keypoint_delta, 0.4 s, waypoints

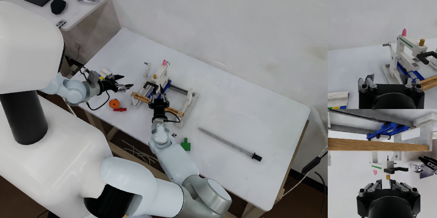R -47 1007 787, -6 -1 100, -100 0 -6, 22. L -198 1064 865, 63 50 59, 68 0 -73, 72. Camera 1183, -2 84 55, 100 2 0

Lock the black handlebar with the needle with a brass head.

R512526497507502500498502500 L500500500497500503503500497
